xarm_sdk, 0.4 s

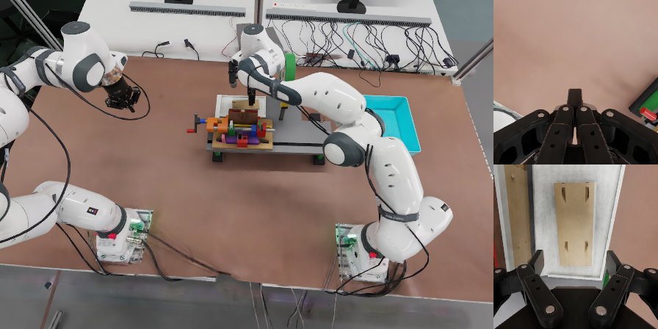R 585 2 199, 0 0 -100, 99 12 0, 78. L 397 460 318, 0 -1 -100, 58 -81 1, 1. Camera -163 -22 1113, 41 2 -91, 7 -100 1
right.set_servo_cartesian([584.7, 2.4, 198.5, 180.0, 0.2, 96.9])
right.set_gripper_position(757)
left.set_servo_cartesian([396.6, 460.2, 318.1, 179.6, 0.1, 35.7])
left.set_gripper_position(5)

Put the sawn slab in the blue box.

right.set_servo_cartesian([585.7, 4.6, 187.5, 180.0, 0.1, 97.0])
left.set_servo_cartesian([396.6, 460.2, 318.1, 179.7, 0.0, 35.7])
left.set_gripper_position(2)
